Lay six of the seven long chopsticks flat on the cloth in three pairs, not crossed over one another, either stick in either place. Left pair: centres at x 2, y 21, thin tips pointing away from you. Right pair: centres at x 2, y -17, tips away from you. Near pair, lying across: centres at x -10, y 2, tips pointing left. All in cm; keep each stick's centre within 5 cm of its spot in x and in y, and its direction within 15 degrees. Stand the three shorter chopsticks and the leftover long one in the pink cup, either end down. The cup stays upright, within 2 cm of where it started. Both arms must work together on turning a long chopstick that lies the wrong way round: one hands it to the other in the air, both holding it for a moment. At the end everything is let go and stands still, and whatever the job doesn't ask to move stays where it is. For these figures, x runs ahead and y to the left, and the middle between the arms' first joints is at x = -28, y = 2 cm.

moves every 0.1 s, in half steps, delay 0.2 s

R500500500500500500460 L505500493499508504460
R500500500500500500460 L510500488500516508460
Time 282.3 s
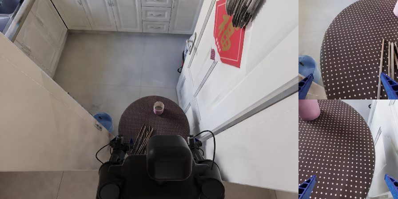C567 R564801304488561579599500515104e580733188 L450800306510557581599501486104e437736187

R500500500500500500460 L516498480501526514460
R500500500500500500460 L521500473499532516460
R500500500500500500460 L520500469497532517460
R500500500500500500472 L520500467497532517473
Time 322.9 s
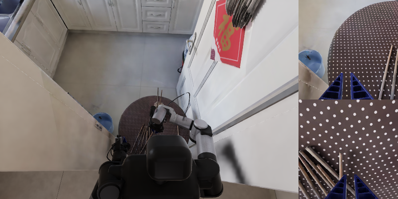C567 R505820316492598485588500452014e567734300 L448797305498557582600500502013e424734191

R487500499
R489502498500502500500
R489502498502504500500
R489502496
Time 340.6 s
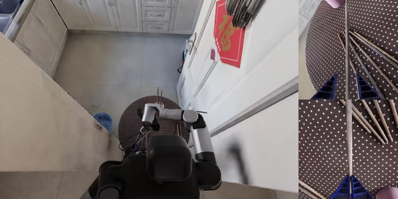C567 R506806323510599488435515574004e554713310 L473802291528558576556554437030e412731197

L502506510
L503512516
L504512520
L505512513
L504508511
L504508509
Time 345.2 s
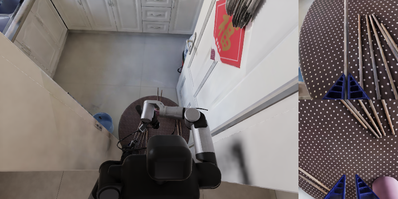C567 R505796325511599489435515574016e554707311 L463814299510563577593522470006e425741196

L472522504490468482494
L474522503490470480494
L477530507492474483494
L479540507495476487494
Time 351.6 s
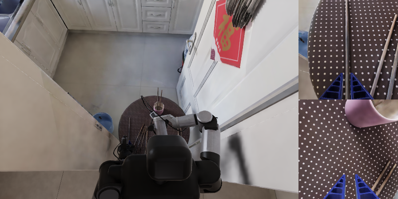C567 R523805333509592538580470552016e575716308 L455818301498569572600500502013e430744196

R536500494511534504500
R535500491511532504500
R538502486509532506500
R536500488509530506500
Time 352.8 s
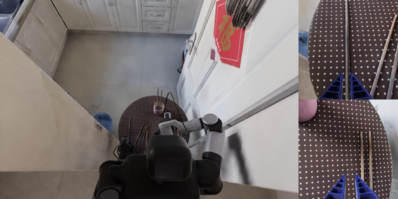C567 R540805329523586545596473501016e582719305 L455818301498569572600500502013e430744196

R512498499504508499500
R511500496502508500500
R505500497
hold
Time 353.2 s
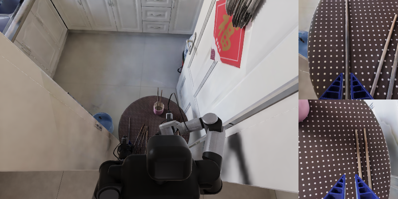C567 R543805328526585545596474494016e582718306 L455818301498569572600500502013e430744196

hold
hold
L502502502498502500500e497502505
L508506509494508501500e491510516
L517506521492514502500e483522534
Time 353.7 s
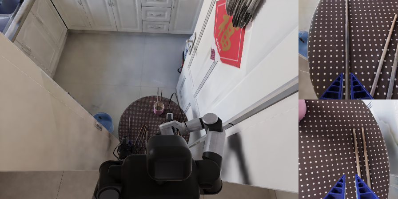C567 R543805328526585545596474493016e583718305 L455819301499570571600500501013e429745198

L523506530489520504500e477528548
L533504532487528505500e476532558
L542500532486534503500e475530565
L543494528488538501500e477526564
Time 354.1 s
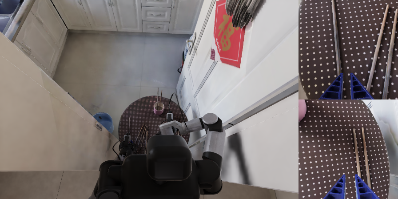C567 R543805328526585545596474493016e583718305 L461821304508577563599502486013e426749205

L541490522490536500500e480520558
L532488516492528502500e486514548
L521490512496518501500e493510532
L506494509500508502500e497504513
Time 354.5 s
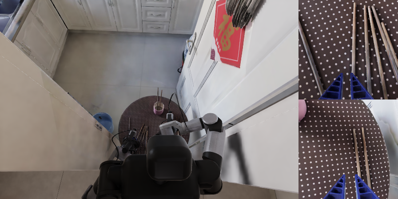C567 R543805328526585545596474493016e583718305 L469821306521583552593500463013e422753215

L499498506
L499498504
hold
hold
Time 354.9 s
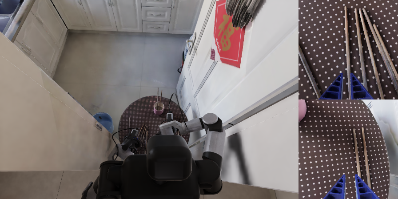C567 R543805328526585545596474493016e583718305 L471820307524583550590500457013e422754218

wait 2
L504518501502496500500
L506536499500492500500
L504540491498494498500
L501528496
L499520496
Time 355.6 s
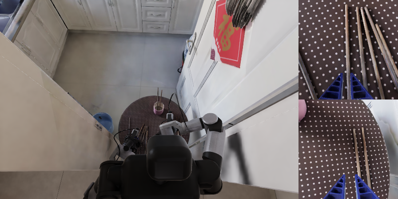C567 R543805328526585545596474493016e583718305 L472825308522583552592501460013e424755218

L500514498
L500508498498500500487
L500504498498500500487
hold
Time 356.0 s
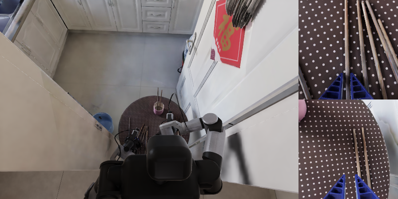C567 R543805328526585545596474493016e583718305 L471827307522583551592501460005e425755217

hold
hold
L500494500
L500488500
L500474502
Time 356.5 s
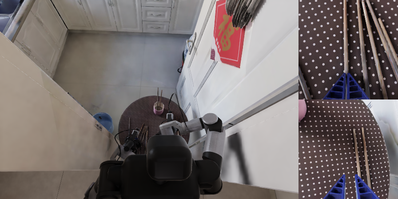C567 R543805328526585545596474493016e583718305 L471827307522583551592500460005e425755218

L498464502
L498454502
L497450503
L497468503
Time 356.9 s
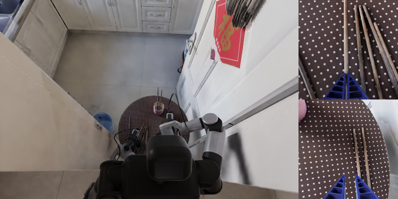C567 R543805328526585545596474493016e583718305 L472821307522583551591500460005e424755218

L497490503
hold
hold
L490500510502490500496
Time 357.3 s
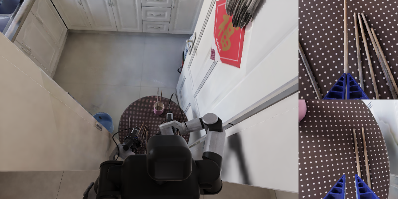C567 R543805328526585545596474493016e583718305 L472817307522583551591500460005e424755218

L481502518502480500496
L473506526500472500496
L465508530498466500496
L465508536500464500496
L467510536500464500496
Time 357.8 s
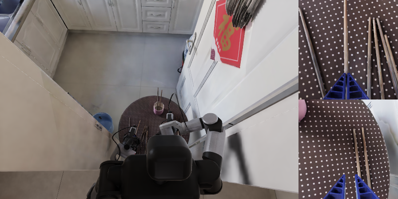C567 R543805328526585545596474493016e583718305 L467818312512583554598500478005e430757218

L471524529500470500496
L477536525500476500496e501508524
L486540513500486500496e480502523
L497536505
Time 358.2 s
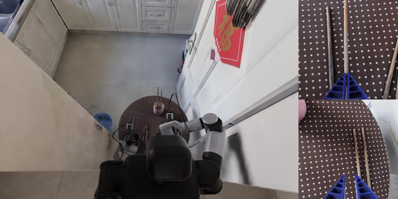C567 R543805328526585545596474493016e583718305 L461822318501583556600500499005e437760220

L500524498500502500514
L498508498500500500509
L500500500500500500505
hold
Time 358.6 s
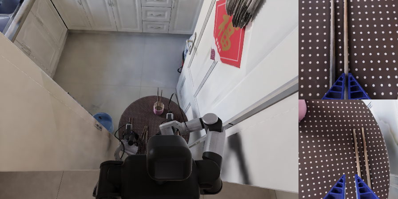C567 R543805328526585545596474493016e583718305 L460827319499583556600500502014e434760223

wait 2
L500488500
L500476500
L500458502
L498446502e474496514
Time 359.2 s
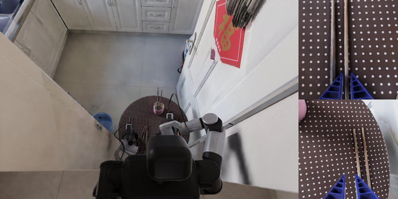C567 R543805328526585545596474493016e583718305 L460825319499583556600500502013e433760223

L499462504e476496513
L503486503
hold
hold
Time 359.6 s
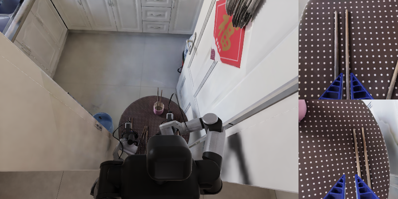C567 R543805328526585545596474493016e583718305 L460818319499583556600500502013e431760224

hold
R497502497498498502500e503502497
R485508489497496505500e505512495
R470516476492492510500e506524489
R451524461489486515500e508536482
R439526452488484519500e511548473
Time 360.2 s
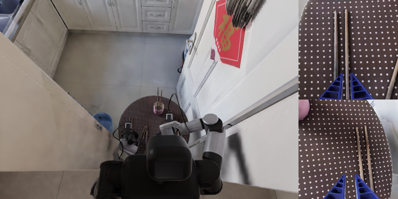C567 R540807326522587544597477497016e584721304 L460818319499583556600500502013e431760224

R427526444485482524500e513556465
R420520441485482528500e515560456
R416512442488482531500e517566445
R415502447491484535500e517568435
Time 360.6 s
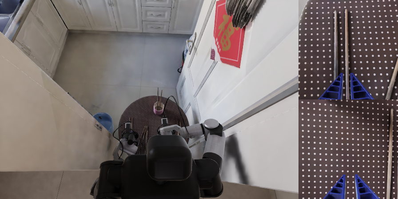C567 R525812315502593537599494512016e586732296 L460818319499583556600500502013e431760224

R421492455493488534500e517566427
R430484468497490533500e517564417
R445478483503494534500e517560406
R467474497508500529500e517552398
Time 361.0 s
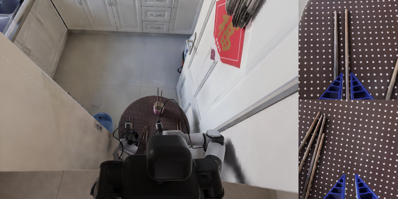C567 R509810307475591532596518523016e590745282 L460818319499583556600500502013e431760224

R490472510511504524500e512546393
R511474522514508519500e511536387
R539482530517514511500e508526386
R562486532517514504500e504516387
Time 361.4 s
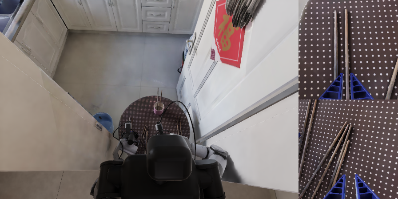C567 R505805309460582541591533525016e592754260 L460818319499583556600500502013e431760224

R582492530518516496500e503506387
R600496526518518490500e497498392
R608500516516516486500e496490396
R622506507512516479500e498482404
